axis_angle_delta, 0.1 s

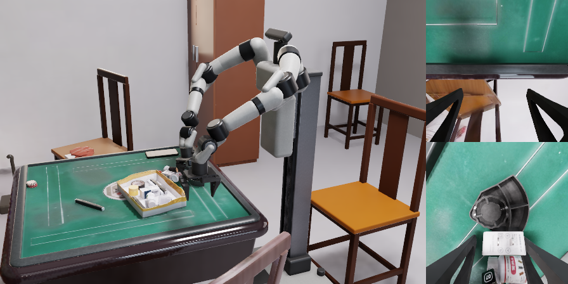R 396 -7 30, -10 11 -99, 76 65 -1, 58. L 474 376 128, 0 0 -100, -100 0 0, 89. Camera 890 1712 840, -31 -89 -34, -94 33 0

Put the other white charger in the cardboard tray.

right position: 0.4 0.1 -0.1; rotation: -0.02 -1.00 -0.04 0.9; gripper: 4.1
left position: 0.0 0.0 0.0; gripper: 9.0
